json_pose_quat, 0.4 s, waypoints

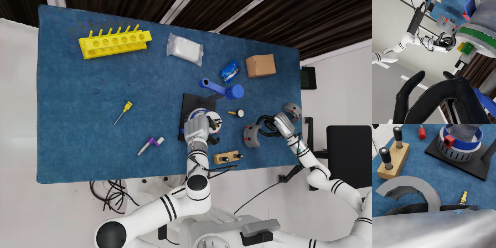R 399 -233 86, -13 74 -66, 94 30 16, 15, tips -9 100 113, -28 114 143, -26 72 85, -38 80 64, -56 81 57. L 365 46 203, -6 -99 -13, 87 1 -49, 31, tips 24 95 113, 48 126 137, 41 79 83, 54 82 67, 68 86 54. Camera 345 507 967, 6 -42 -91, -1 -91 42
{"right": {"position": [0.399, -0.233, 0.086], "rotation": [0.285, -0.508, -0.755, -0.300], "gripper": 0.015, "thumb": [-0.009, 0.100, 0.113], "index": [-0.028, 0.114, 0.143], "middle": [-0.026, 0.072, 0.085], "ring": [-0.038, 0.080, 0.064], "little": [-0.056, 0.081, 0.057]}, "left": {"position": [0.365, 0.046, 0.203], "rotation": [0.315, 0.399, 0.637, -0.579], "gripper": 0.031, "thumb": [0.024, 0.095, 0.113], "index": [0.048, 0.126, 0.137], "middle": [0.041, 0.079, 0.083], "ring": [0.054, 0.082, 0.067], "little": [0.068, 0.086, 0.054]}}

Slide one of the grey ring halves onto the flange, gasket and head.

{"right": {"position": [0.402, -0.219, 0.115], "rotation": [0.257, -0.418, -0.810, -0.321], "gripper": 0.000, "index": [-0.028, 0.113, 0.143]}, "left": {"position": [0.339, 0.051, 0.200], "rotation": [0.261, 0.225, 0.603, -0.719], "gripper": 0.038, "thumb": [0.024, 0.095, 0.112], "index": [0.048, 0.125, 0.137]}}
